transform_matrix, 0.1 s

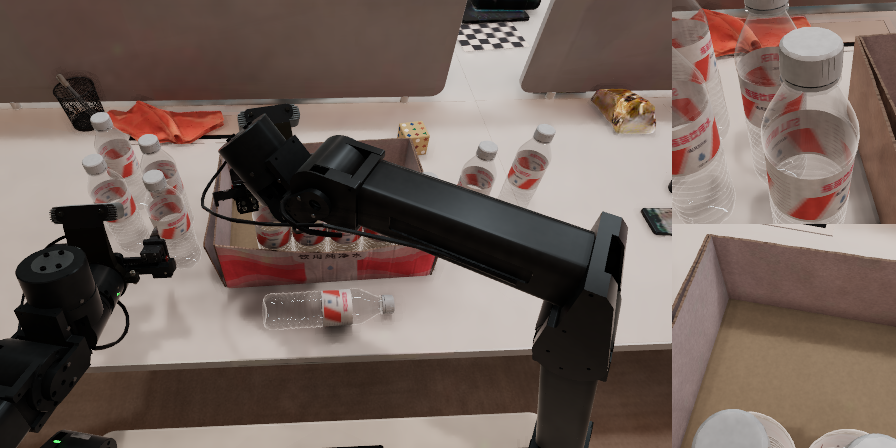R 352 67 255, 79 19 -59, 23 -97 -1, 50. L 292 282 201, 95 3 -30, 3 -100 0, 78. Camera -119 8 714, 64 -4 -77, -5 -100 1
right matrix: 0.571 0.233 0.787 0.352 0.131 -0.972 0.193 0.067 0.811 -0.007 -0.586 0.255; gripper: 0.050
left matrix: 0.300 0.029 0.954 0.292 0.009 -1.000 0.028 0.282 0.954 0.000 -0.300 0.201; gripper: 0.078

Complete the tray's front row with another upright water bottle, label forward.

right matrix: 0.626 0.102 0.773 0.359 0.064 -0.995 0.079 -0.001 0.778 0.000 -0.629 0.266; gripper: 0.051
left matrix: 0.497 0.056 0.866 0.324 0.029 -0.998 0.048 0.267 0.867 0.001 -0.498 0.230; gripper: 0.066
